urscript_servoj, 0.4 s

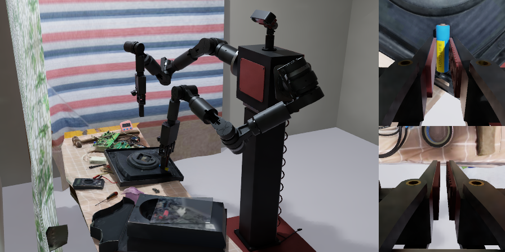R joints -73 49 118 -110 63 133 31, 447 -438 153, 1 0 -100, -2 -100 0, 6. L joints 23 95 -45 -70 -44 95 -28, 457 22 49, 13 -13 -98, -75 -66 -1, 13. Camera 936 1676 867, -32 -88 -34, -94 34 0
servoj([-1.2689, 0.8467, 2.0647, -1.9113, 1.0923, 2.3285, 0.5396]) # right
rq_move(237) # right
servoj([0.4099, 1.6572, -0.7857, -1.2287, -0.7668, 1.6560, -0.4953]) # left
rq_move(216) # left

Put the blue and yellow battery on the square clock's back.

rq_move(230) # right
servoj([0.4161, 1.6596, -0.7759, -1.2174, -0.7613, 1.6358, -0.4910]) # left
rq_move(239) # left
